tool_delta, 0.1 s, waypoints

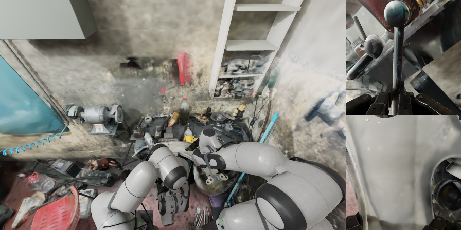R 193 963 399, 3 100 -7, 74 3 67, 85. L -128 1117 384, -23 20 95, 76 64 5, 14. Camera 1088, -2 74 67, 100 2 0

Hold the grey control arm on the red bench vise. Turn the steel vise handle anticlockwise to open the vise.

R521511481498505502497 L499514498496500495486
